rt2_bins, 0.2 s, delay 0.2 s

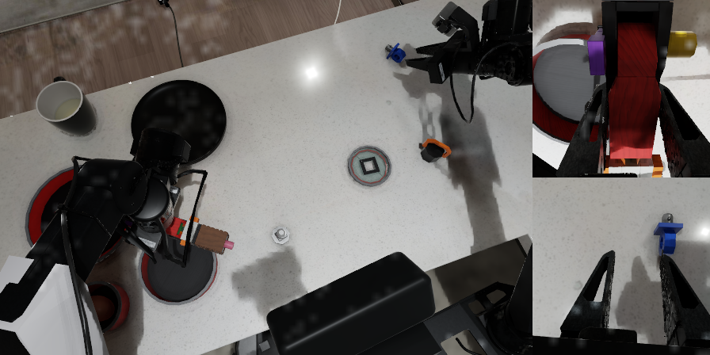R 493 -424 84, 69 31 -66, 39 -92 -2, 32. L 378 169 97, 13 16 -98, 75 -66 -1, 34. Camera 186 51 718, 29 -13 -95, -41 -91 0

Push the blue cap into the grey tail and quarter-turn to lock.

0 131 121 124 128 126 128 175 128 128 128 128 128 128 255
